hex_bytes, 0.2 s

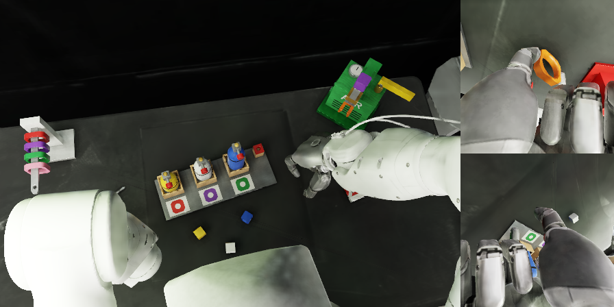R 168 928 253, 5 96 -28, 32 -28 -91, 40, tips -55 -70 201, -52 -119 200, -27 -76 100, -7 -79 93, 14 -82 85. L -283 998 134, -1 100 -1, -100 -1 6, 43, tips -49 70 197, -49 124 198, -26 77 98, -6 78 94, 16 80 88. Camera 1028, 0 94 33, 100 0 0

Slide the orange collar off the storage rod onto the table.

8008008008008008008DA8008008008008008008008008008008008008008008007FC7FE822800800800FFF800800800800800800800800800800800800800800800
